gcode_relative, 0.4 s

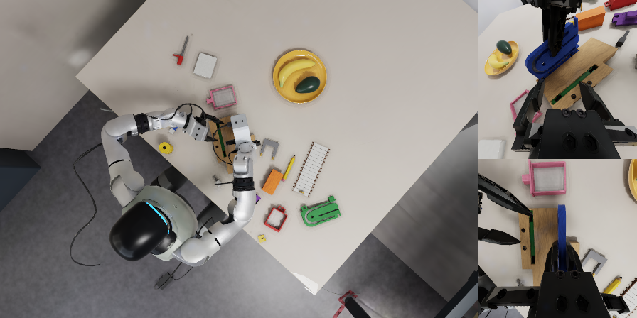R 364 27 77, 26 42 -87, 85 -53 0, 11. L 317 91 70, 46 -73 -50, -88 -31 -35, 61. Camera 266 -65 1327, 3 3 -100, 71 -70 0

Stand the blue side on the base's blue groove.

T1 G91 G1 X0.4 Y1.5 Z-5.9 A0.0 B0.0 C0.0 S0.0
T2 G91 G1 X0.0 Y0.0 Z0.0 A0.0 B0.0 C0.0 S60.1
